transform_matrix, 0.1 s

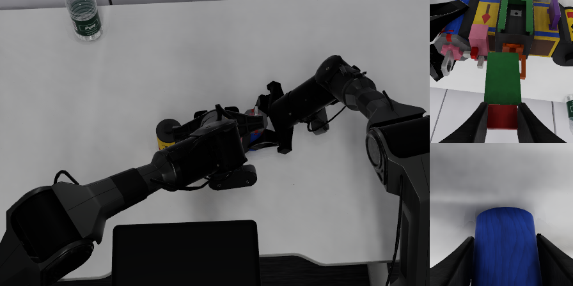R 380 -89 30, -3 61 -79, -100 -6 0, 49. L 331 -14 178, 62 -2 -78, -6 99 -8, 23. Camera -193 17 1144, 45 -2 -89, -5 -100 0
right matrix: 0.044 -0.998 -0.035 0.380 -0.788 -0.056 0.614 -0.089 -0.615 0.000 -0.789 0.030; gripper: 0.049
left matrix: -0.780 -0.064 0.623 0.331 -0.101 0.995 -0.023 -0.014 -0.618 -0.081 -0.782 0.178; gripper: 0.023

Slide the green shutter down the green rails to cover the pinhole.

right gripper: 0.037
left matrix: -0.795 -0.057 0.604 0.329 -0.058 0.998 0.018 -0.008 -0.604 -0.021 -0.797 0.158; gripper: 0.012
